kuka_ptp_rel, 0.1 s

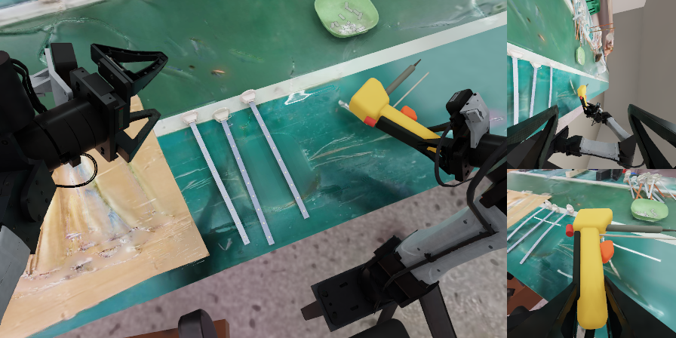R joints -74 98 55 -66 -54 -110, 191 -406 103, 72 40 -57, 47 -88 -3, 31. L joints -15 71 58 -13 46 -66, 316 22 294, 42 -85 -31, 7 -31 95, 97. Camera 5 19 695, 37 -18 -91, -37 -93 3

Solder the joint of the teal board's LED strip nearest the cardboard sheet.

R: PTP_REL {A1 0.00, A2 -0.27, A3 -0.24, A4 0.32, A5 -0.07, A6 0.51}
R: GRIP(0.0)
L: GRIP(97.8)
